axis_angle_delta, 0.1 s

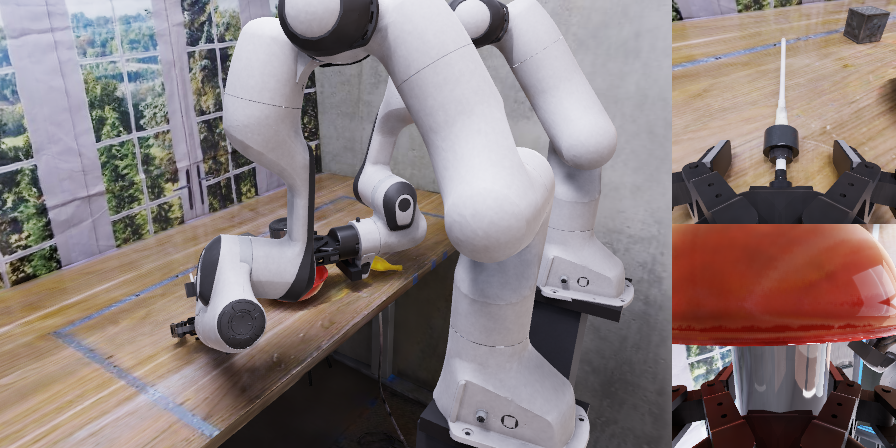R 479 128 107, 53 85 -2, -85 53 0, 65. L 531 320 17, 76 -44 -48, -50 -86 0, 85. Camera -187 913 569, 53 -77 -36, -82 -57 0

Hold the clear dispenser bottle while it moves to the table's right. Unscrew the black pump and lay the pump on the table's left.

right gripper: 2.5
left position: 0.0 0.0 0.0; gripper: 4.5
